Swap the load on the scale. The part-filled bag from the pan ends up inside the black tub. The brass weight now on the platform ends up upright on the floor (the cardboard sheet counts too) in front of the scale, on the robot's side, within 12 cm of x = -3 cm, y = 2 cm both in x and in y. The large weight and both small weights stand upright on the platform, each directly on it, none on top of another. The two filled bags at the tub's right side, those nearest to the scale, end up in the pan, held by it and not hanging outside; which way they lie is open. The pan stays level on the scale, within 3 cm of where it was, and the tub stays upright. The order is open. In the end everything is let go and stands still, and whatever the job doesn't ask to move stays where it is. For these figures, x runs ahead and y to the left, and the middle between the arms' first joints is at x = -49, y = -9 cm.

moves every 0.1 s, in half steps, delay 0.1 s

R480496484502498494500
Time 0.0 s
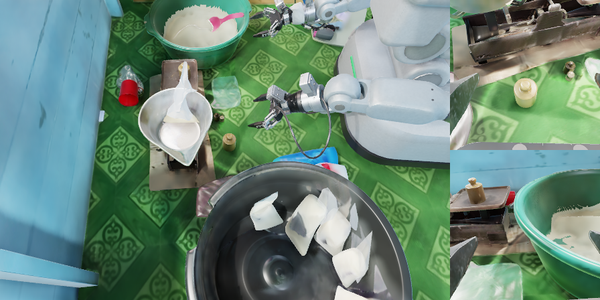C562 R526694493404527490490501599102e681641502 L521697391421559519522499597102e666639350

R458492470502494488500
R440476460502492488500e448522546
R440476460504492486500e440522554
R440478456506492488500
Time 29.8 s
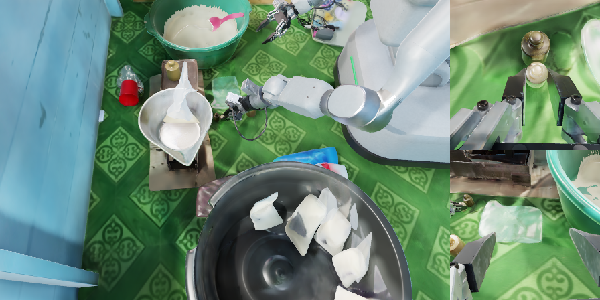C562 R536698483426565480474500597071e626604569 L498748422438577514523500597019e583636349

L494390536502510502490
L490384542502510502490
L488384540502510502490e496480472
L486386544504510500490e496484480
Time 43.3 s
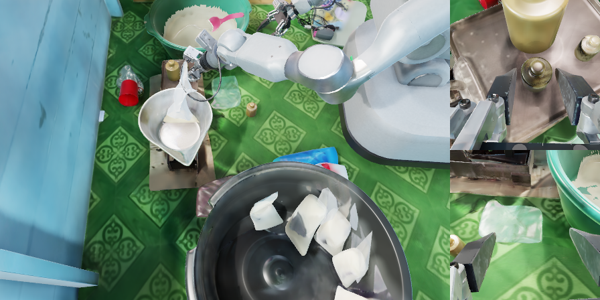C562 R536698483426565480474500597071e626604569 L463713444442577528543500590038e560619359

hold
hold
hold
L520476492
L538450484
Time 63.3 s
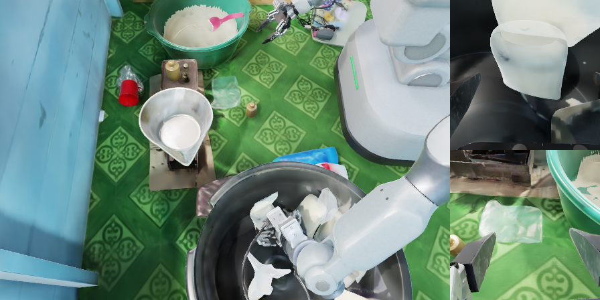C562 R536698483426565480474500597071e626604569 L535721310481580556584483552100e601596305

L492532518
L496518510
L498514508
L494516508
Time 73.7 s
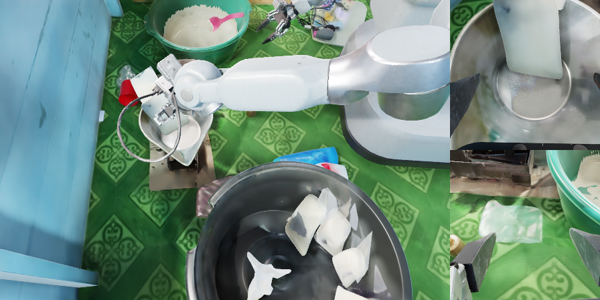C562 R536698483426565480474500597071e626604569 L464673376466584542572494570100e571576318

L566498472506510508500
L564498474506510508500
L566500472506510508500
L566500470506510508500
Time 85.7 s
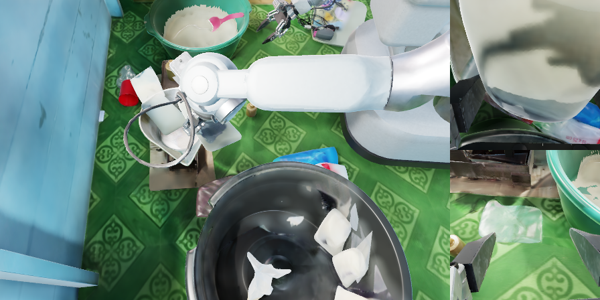C562 R536698483426565480474500597072e626604569 L487657357492592538574480564084e579566311

L436492534500492502490
L434492536500490502490
L434492536500490502490
L434494534500490502490
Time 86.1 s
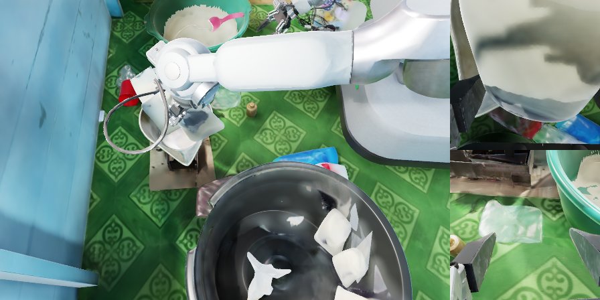C562 R536698483426565480474500597072e626604569 L475657365490592537570480568084e568562320

L434496534500490502490
L438512532500490502490
L442524532500490502490
L454542524e458520558
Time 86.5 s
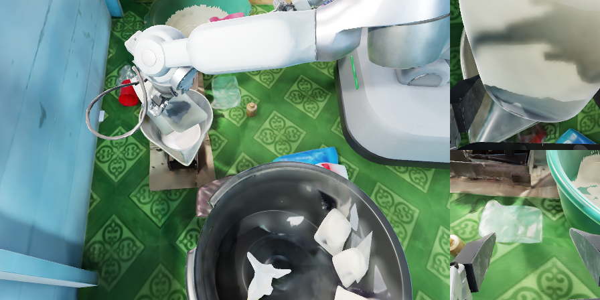C562 R536698483426565480474500597072e626604569 L462660374487592536565481573084e557562333

L460548522e460526560
L470560508
L474562506
L484536504
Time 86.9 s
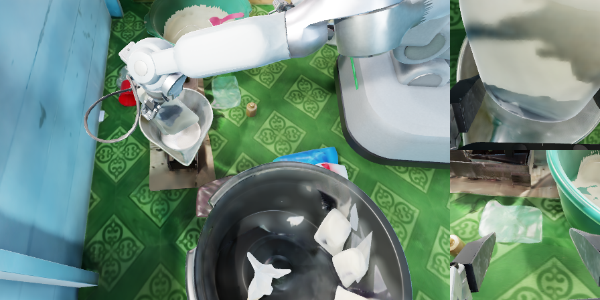C562 R536698483426565480474500597072e626604569 L456671377486592536565481574084e551568341

L486530506
L484530506
L488536510
L492518506e488512526
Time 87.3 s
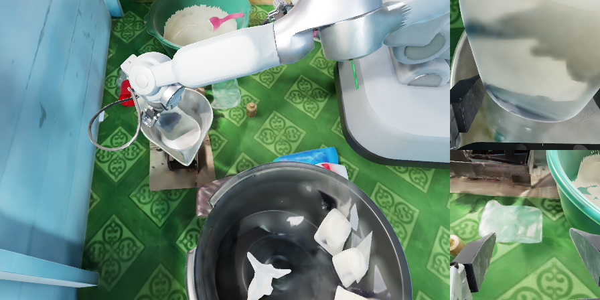C562 R536698483426565480474500597072e626604569 L455681378487593536565481574084e548574347

L490510504e490506522
L490512496
L492514500
L496512504
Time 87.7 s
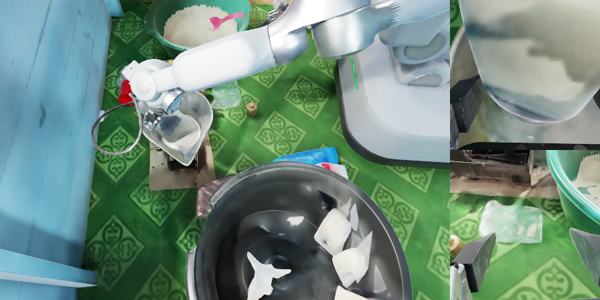C562 R536698483426565480474500597072e626604569 L454684378486592536565481574084e547577350

L494508504
L492506506
L492508506
L494508506
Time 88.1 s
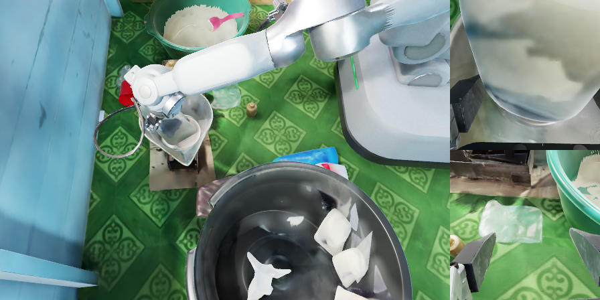C562 R536698483426565480474500597072e626604569 L454687378486593535564481574084e547579351

L494502504
L494494504
L492492504
L492492504e496498510
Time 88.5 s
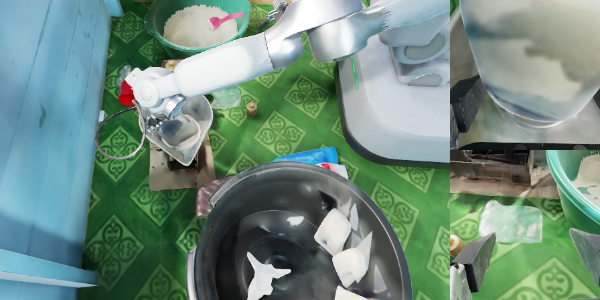C562 R536698483426565480474500597072e626604569 L454689378487592536564481574084e547581352

L494492504
L494492500
L494492504
L496496502
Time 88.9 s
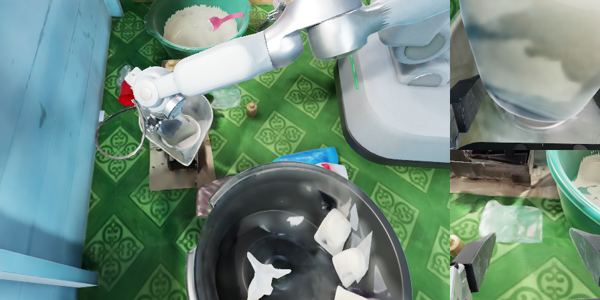C562 R536698483426565480474500597072e626604569 L454688378486592536564481574084e546580353

L498498502
hold
L500498500502500500518
L500500500500500500518
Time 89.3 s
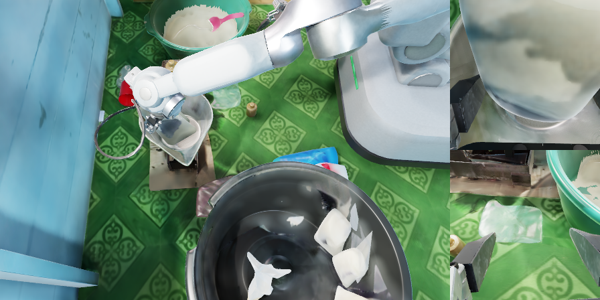C562 R536698483426565480474500597072e626604569 L453688378486592536564481574084e546580353

L500500498500500500515
L504506500500500498506
L506508500
L504506498
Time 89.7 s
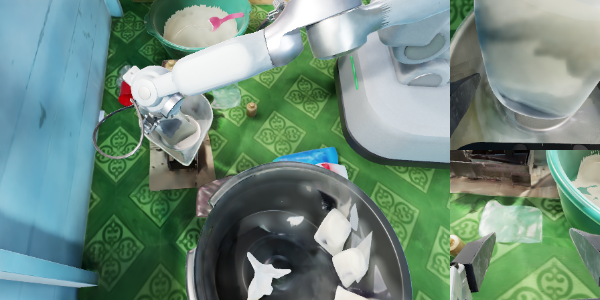C562 R536698483426565480474500597072e626604569 L453687379485592537565480574100e546580353

L502504498
L506476488
L510452480
L512422468
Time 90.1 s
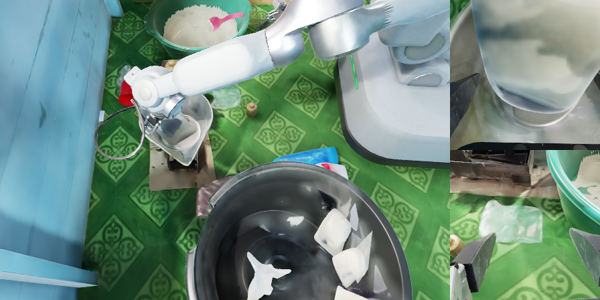C562 R536698483426565480474500597072e626604569 L454685377486592537564480574100e547577351

L520414468
L534418462
L546426460
L554436458
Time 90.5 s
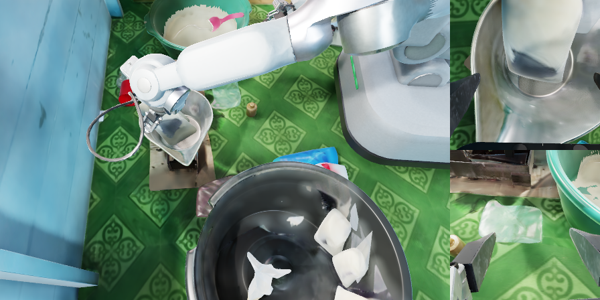C562 R536698483426565480474500597072e626604569 L460668367486592536564480574100e554562337

L552440462
L530466482e524460478
L510488500e504478502
hold
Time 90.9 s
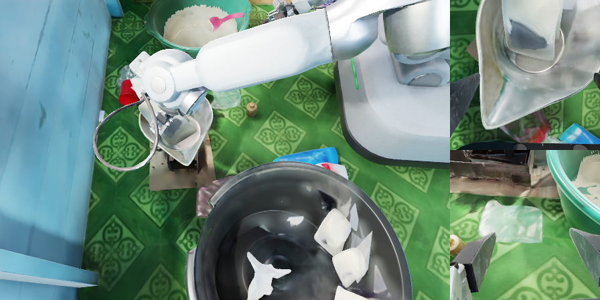C562 R536698483426565480474500597072e626604569 L467660362486592537564480574100e561554329

hold
hold
L498498502
hold
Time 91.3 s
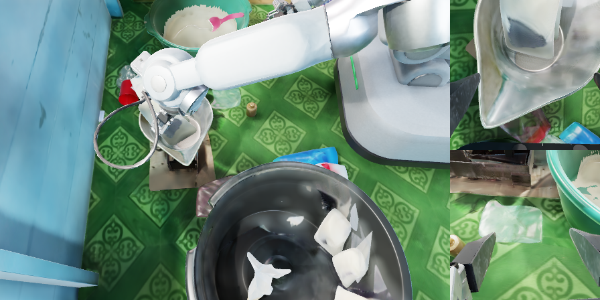C562 R536698483426565480474500597072e626604569 L467660362486592537564480574100e561554329

hold
hold
hold
hold
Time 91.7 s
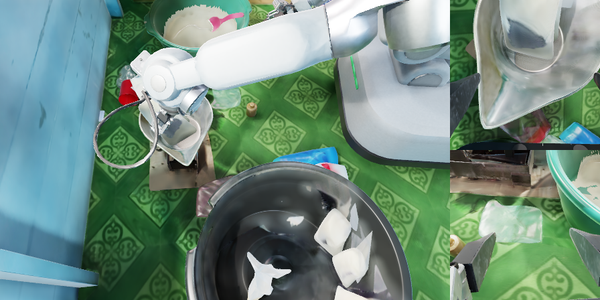C562 R536698483426565480474500597072e626604569 L467660362486592537564480574100e561554329

hold
hold
hold
hold
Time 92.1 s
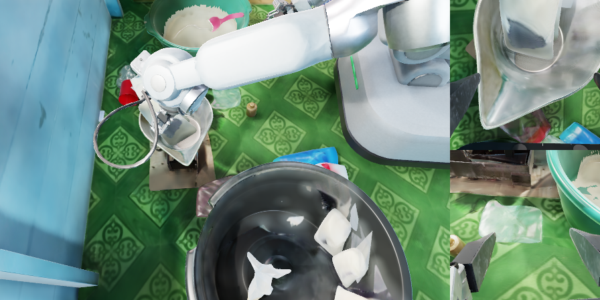C562 R536698483426565480474500597072e626604569 L467660362486592537564480574100e560554330

hold
hold
hold
hold
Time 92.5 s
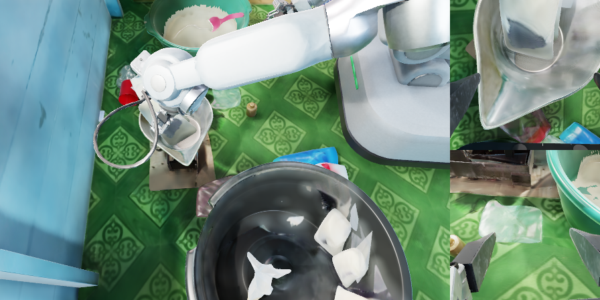C562 R536698483426565480474500597072e626604569 L467660362486592537564480574100e560554330

done
